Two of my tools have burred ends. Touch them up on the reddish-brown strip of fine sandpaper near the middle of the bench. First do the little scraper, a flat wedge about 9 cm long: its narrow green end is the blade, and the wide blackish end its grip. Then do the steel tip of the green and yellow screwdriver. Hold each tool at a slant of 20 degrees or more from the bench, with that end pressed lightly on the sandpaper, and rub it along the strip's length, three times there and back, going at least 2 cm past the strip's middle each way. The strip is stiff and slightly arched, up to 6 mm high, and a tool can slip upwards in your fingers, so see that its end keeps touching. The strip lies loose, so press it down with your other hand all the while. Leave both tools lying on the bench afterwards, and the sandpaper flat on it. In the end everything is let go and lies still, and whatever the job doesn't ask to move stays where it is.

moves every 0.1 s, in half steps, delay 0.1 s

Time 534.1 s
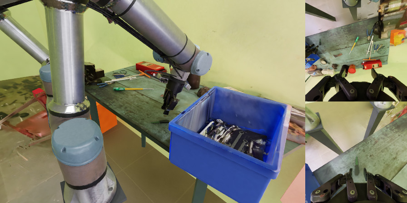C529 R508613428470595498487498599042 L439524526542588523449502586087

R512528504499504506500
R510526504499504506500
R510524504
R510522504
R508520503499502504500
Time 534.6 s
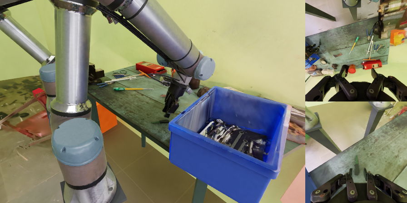C529 R509618428467594497489499599042 L439524526542588523449502586087

R508518503
R508516503
R506514501499502504500
R506512501
R506512501
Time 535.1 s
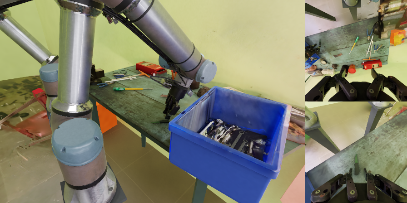C529 R510620428465594497490499599042 L439524526542588523449502586087

R506510501
R504510503498502502500
R506508503
R506508503
R504508501
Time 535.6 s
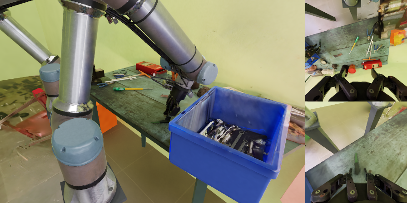C529 R511621428464593497490499600042 L439524526542588523449502586087

R504508501500502502500
R504508501
R504508501
R504508503
R504508503
